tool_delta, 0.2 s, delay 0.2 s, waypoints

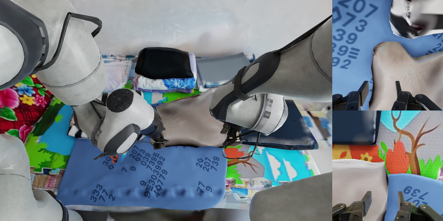R 230 671 475, -13 99 8, 1 8 -100, 48. L -8 678 490, 29 89 36, -14 -33 93, 48. Camera 772, 0 74 68, 100 -1 0

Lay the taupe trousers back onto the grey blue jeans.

R502502500500499501499 L500501503499500500500
